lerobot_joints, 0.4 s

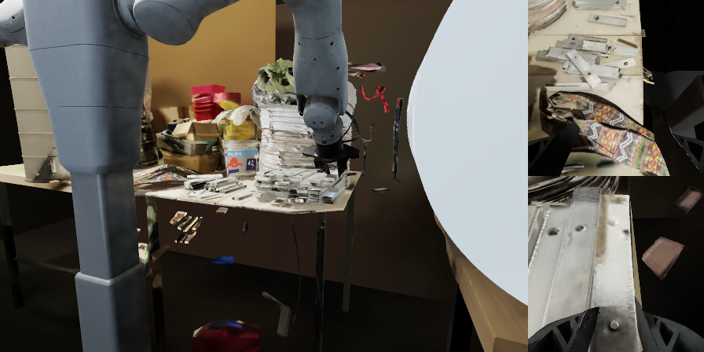R joints -28 16 -15 -110 86 4 -5, 345 -480 95, 68 -2 -73, -3 -100 0, 29. L joints -58 -9 52 -108 -46 20 -78, 336 221 328, 0 -58 -81, -100 1 -1, 59. Camera -545 -608 248, 92 36 -18, 36 -93 0
{"right_j1.pos": -28.3, "right_j2.pos": 16.4, "right_j3.pos": -15.2, "right_j4.pos": -109.7, "right_j5.pos": 85.8, "right_j6.pos": 4.0, "right_j7.pos": -5.4, "right_grip.pos": 36, "left_j1.pos": -57.9, "left_j2.pos": -8.6, "left_j3.pos": 52.4, "left_j4.pos": -108.2, "left_j5.pos": -46.3, "left_j6.pos": 20.1, "left_j7.pos": -78.1, "left_grip.pos": 72}

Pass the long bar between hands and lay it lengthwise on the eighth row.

{"right_j1.pos": -28.4, "right_j2.pos": 16.1, "right_j3.pos": -15.3, "right_j4.pos": -109.5, "right_j5.pos": 85.8, "right_j6.pos": 4.4, "right_j7.pos": -5.6, "right_grip.pos": 51, "left_j1.pos": -57.9, "left_j2.pos": -8.6, "left_j3.pos": 52.4, "left_j4.pos": -108.2, "left_j5.pos": -46.3, "left_j6.pos": 20.1, "left_j7.pos": -78.1, "left_grip.pos": 73}
